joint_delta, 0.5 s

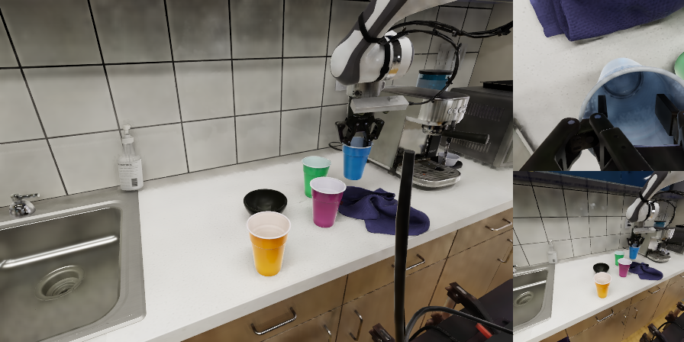R joints -18 27 -2 -105 -3 134 2, 614 -230 154, 2 -6 -100, 36 93 -5, 50. Camera 46 371 451, 82 -38 -43, -42 -91 -1

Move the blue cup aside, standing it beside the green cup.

R475620517663531441457501
